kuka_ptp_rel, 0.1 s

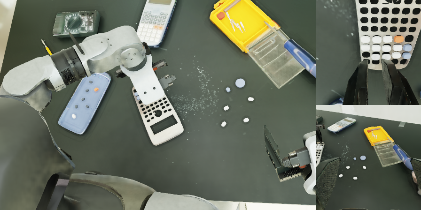R joints 21 -20 -68 -37 30 43 72, 171 -278 162, 89 36 -27, 37 -93 -2, 82. L joints -88 23 -87 30 5 -6 -75, 299 12 23, 0 1 -100, -49 87 1, 15. Camera 10 -214 702, 32 27 -91, 9 -96 -25

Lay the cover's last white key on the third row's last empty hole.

L: PTP_REL {A1 -0.04, A2 -0.22, A3 0.01, A4 0.20, A5 -0.02, A6 0.05, A7 -0.04}
L: GRIP(24.1)
